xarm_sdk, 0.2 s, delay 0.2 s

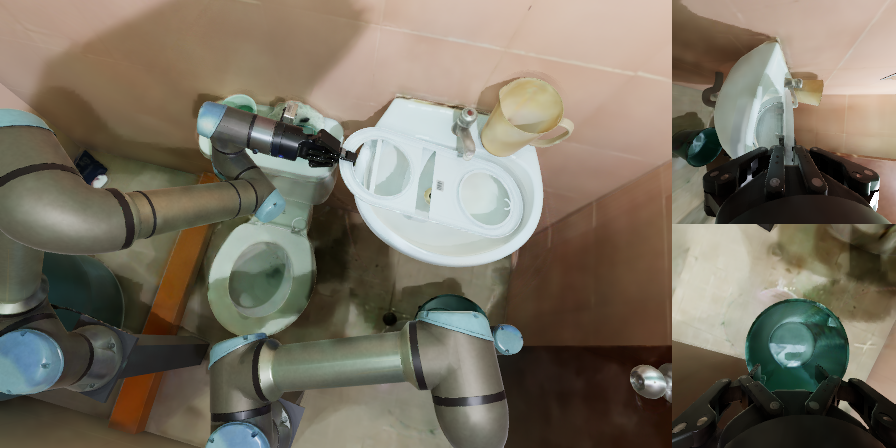R 401 -730 356, -1 1 -100, 86 51 0, 87. L 617 -215 926, 18 -96 -21, 7 -20 98, 11. Camera 244 -322 1660, 29 11 -95, 35 -94 0
right.set_servo_cartesian([401.2, -729.8, 355.7, -179.8, -1.0, 120.3])
right.set_gripper_position(849)
left.set_servo_cartesian([617.2, -215.3, 926.3, 102.3, 1.9, 11.1])
left.set_gripper_position(111)

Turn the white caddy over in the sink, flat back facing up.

right.set_servo_cartesian([401.2, -729.7, 355.7, -179.8, -1.1, 120.3])
right.set_gripper_position(850)
left.set_servo_cartesian([619.4, -214.2, 922.1, 102.4, 1.9, 11.2])
left.set_gripper_position(51)
